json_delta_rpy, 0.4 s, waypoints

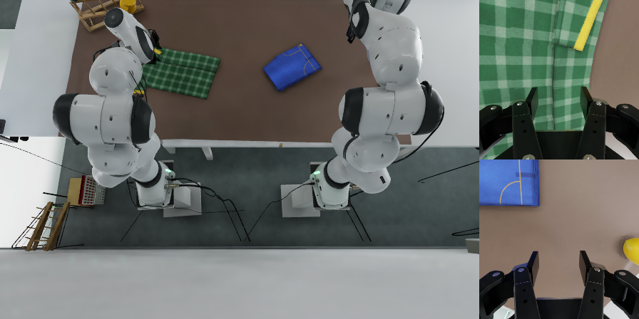R 504 -446 229, 0 0 -100, 54 -84 0, 51. L 506 378 105, 30 -12 -95, 93 -16 32, 51. Camera -237 15 1139, 25 0 -97, 1 -100 0

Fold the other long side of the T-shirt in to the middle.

{"right": {"position": {"x": -0.2, "y": -0.1, "z": 0.1}}, "left": {"position": {"x": -112.5, "y": 35.6, "z": -18.4}, "rotation": {"roll": 6.8, "pitch": 17.1, "yaw": -0.4}}}
